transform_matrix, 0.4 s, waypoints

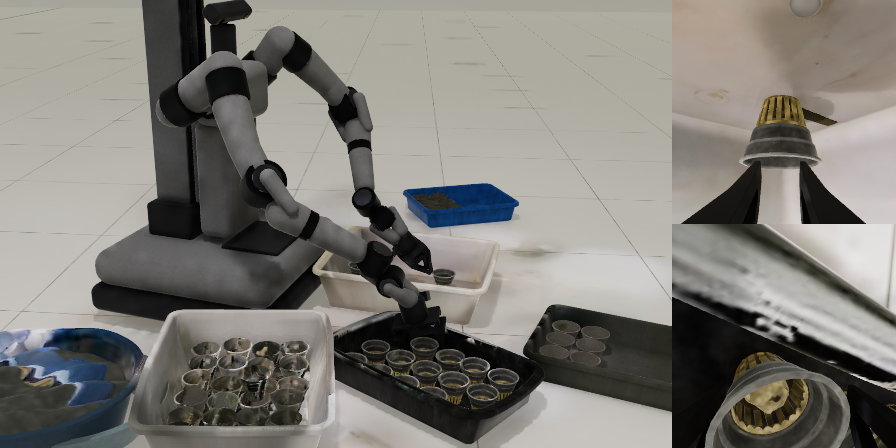R 542 -151 37, 28 13 -95, 94 14 30, 67. L 447 213 75, 48 42 -77, -66 75 0, 21. Camera 890 -1644 893, -33 88 -34, 94 35 0
right matrix: -0.174 0.945 0.277 0.542 0.981 0.142 0.132 -0.151 0.085 0.295 -0.952 0.037; gripper: 0.067
left matrix: -0.582 -0.659 0.477 0.447 -0.508 0.752 0.419 0.213 -0.635 0.002 -0.773 0.075; gripper: 0.021

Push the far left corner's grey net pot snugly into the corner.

right gripper: 0.025
left matrix: -0.557 -0.690 0.462 0.453 -0.530 0.724 0.442 0.212 -0.639 0.001 -0.769 0.061; gripper: 0.022
